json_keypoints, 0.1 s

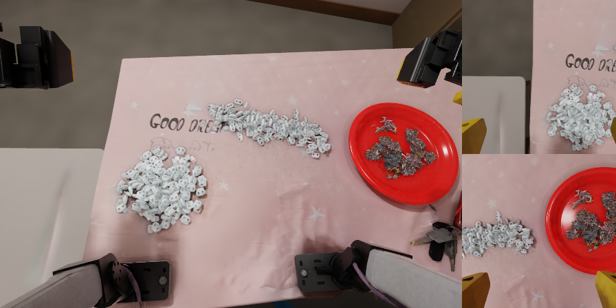R 266 -301 277, 37 -6 -93, -36 -93 -8, 80. L 280 272 306, 44 -2 -90, -1 -100 2, 94. Camera 61 25 570, 35 -5 -94, -5 -100 4
{"right": {"points": [221.4, -293.1, 387.6, 284.3, -254.4, 280.6, 248.0, -347.3, 272.5]}, "left": {"points": [226.3, 274.2, 413.9, 279.1, 214.5, 307.5, 280.3, 328.9, 305.4]}}

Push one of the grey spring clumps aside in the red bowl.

{"right": {"points": [221.4, -305.8, 376.6, 291.7, -284.4, 270.7, 236.4, -359.7, 260.5]}}
